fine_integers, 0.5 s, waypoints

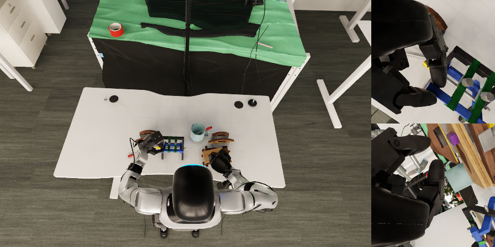R 271 -170 94, 83 -27 -49, 31 95 1, 20, tips 4 69 130, 2 98 125, -44 44 62. L 300 129 98, -25 -65 -72, -95 1 32, 12, tips 18 -72 128, 17 -87 130, -33 -36 59. Camera -133 37 1129, 50 -3 -87, -1 -100 2
27130,-17033,9372,3391,20629,-1836,2024,363,6910,13000,201,9767,12525,-4359,4448,6207,29976,12931,9766,17943,-16009,3457,1239,1761,-7152,12753,1731,-8694,12974,-3281,-3648,5896

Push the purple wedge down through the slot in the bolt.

26965,-17113,9104,3343,20699,-1870,2623,368,6945,12991,219,9691,12502,-4359,4448,6206,29979,12931,9769,17942,-16010,3455,0,1773,-7233,12715,1719,-8755,12998,-3281,-3649,5894
